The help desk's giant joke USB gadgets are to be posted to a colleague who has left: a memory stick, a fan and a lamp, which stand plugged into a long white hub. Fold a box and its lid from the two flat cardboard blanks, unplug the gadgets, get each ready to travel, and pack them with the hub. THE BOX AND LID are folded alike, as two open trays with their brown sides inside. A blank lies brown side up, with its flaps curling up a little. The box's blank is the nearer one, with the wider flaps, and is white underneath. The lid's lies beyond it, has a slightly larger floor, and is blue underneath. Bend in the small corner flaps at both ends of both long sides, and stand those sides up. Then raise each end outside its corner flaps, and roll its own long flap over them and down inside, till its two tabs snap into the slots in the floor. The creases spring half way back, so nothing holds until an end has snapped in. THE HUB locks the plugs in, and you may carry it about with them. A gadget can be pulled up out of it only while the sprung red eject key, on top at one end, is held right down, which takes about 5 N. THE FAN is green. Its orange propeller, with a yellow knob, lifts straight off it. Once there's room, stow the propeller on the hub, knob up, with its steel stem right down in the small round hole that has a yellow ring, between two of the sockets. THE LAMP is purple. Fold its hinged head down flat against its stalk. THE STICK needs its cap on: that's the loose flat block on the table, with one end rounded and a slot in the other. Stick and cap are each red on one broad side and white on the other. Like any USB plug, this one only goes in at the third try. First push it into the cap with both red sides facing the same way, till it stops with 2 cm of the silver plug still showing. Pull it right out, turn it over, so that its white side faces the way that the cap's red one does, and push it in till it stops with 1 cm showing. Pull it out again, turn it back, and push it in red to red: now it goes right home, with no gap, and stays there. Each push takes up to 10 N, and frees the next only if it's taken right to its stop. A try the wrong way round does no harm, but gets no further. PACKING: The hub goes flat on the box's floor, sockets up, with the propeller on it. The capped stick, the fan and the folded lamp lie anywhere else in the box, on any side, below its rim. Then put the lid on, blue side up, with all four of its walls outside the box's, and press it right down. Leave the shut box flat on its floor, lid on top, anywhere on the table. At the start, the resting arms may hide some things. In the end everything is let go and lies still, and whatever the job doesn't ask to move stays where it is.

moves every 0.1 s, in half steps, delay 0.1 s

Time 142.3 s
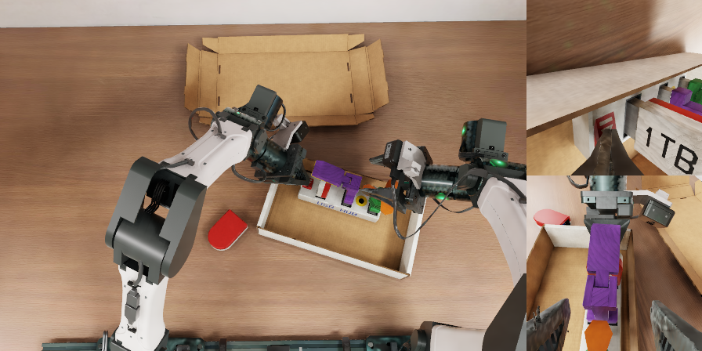C570 R546684317419552528530496595057 L522710324567572481568430478000

R481544485486502500500 L470582476488498527500
R488536480484502499500 L471582478488498527500
R493534482487504499500 L471582478489498526500
R494534486490504499500 L471582478489498526500
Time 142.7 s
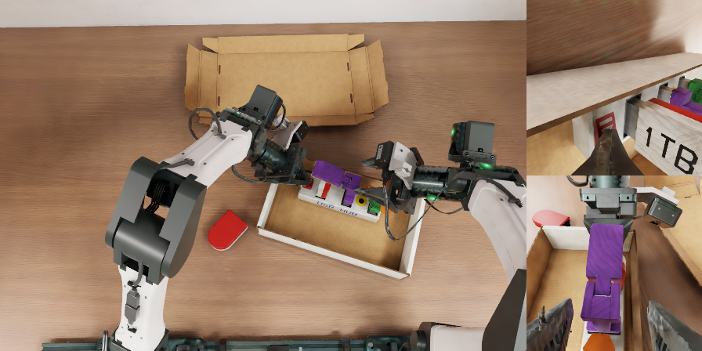C570 R543687318418551527530498595054 L522710324567572481568430478000

R490536485489502497500 L470582476488498527500
R490536485489502497500 L470582476488498527500
R490538485489502497500 L470582476488498527500
R495536482489504497500 L471582478488498527500
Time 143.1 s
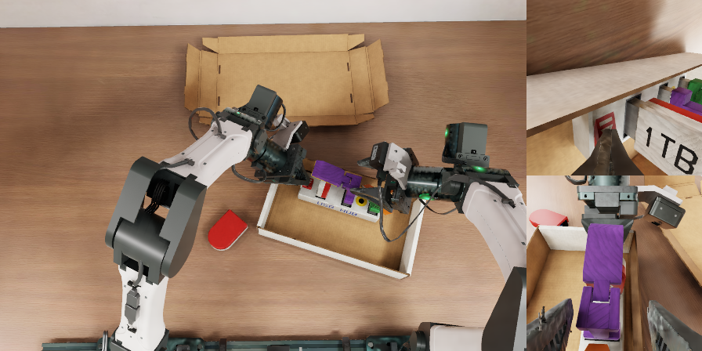C570 R541689318418551527530497595054 L522710324567572481568430478000

R498530482489504497500 L471582478489498526500
R501526482489504497500 L471582478489498526500
R503524483490502496500 L470582476488498527500
R503522483491502497500 L470582476488498527500
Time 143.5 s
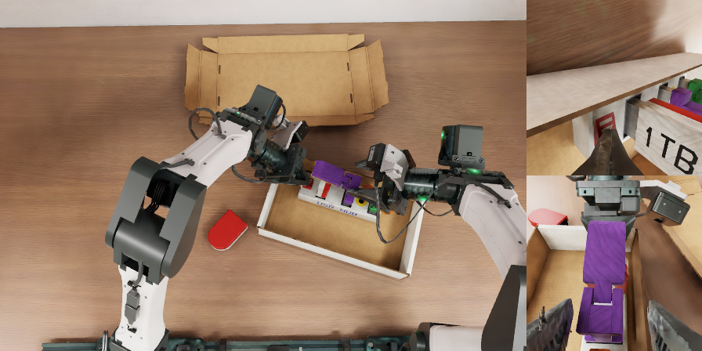C570 R541690318418551527530498595054 L522710324567571481568430478000

R501522484491502497500 L470582476488498527500
R501522484491502497500 L471582478488498527500
R503522483491502497500 L471582478489498526500
R503522483491502497500 L471582478489498526500
R501522484491502497500 L470582476488498527500
R501522484491502497500 L470582476488498527500
R503522483491502497500 L470582476488498527500
R503522483491502497500 L470582476488498527500
R503522483491502497500 L471582478488498527500
R503522483491502497500 L471582478489498526500
R503522483491502497500 L471582478489498526500
R503522483491502497500 L470582476488498527500
R501518487494500497500 L470582476488498527500
R501512493 L470582476488498527500
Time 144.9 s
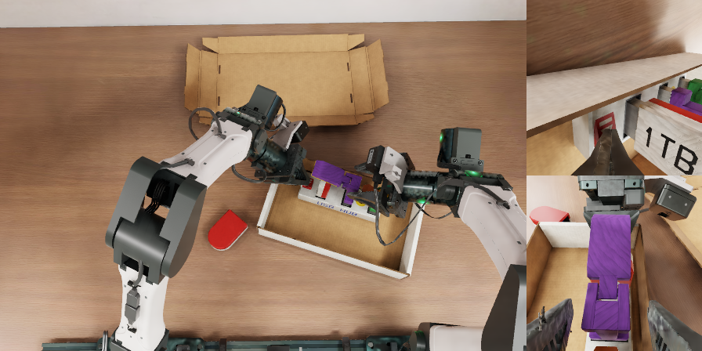C570 R541692317419552526531501595054 L522710324567571481568430478000

R501506496 L471582478488498527500
R501506496 L471582478489498526500
R501504496 L471582478489498526500
R501506496 L470582476488498527500
R501504496 L470582476488498527500
R501504496 L470582476488498527500
R501504496 L470582476488498527500
R501504496 L471582478488498527500
R501504496 L471582478489498526500
R500504497 L471582478489498526500
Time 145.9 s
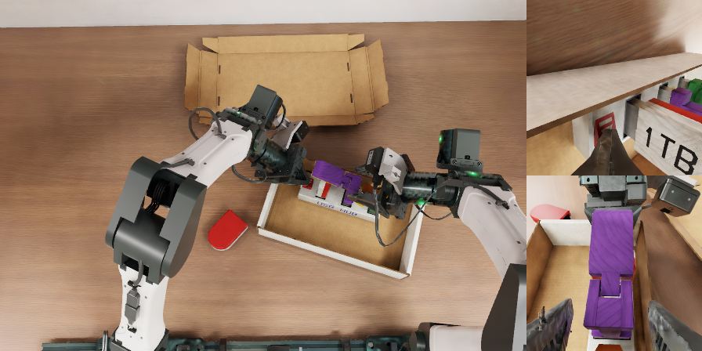C570 R541692316419553526531501595054 L522710324567571481568430478000

L470582476488498527500
L470582476488498527500
R501502499500500500495 L470582476488498527500
R501502499500500500495 L470582476488498527500
R500502500500500500495 L471582478489498526500
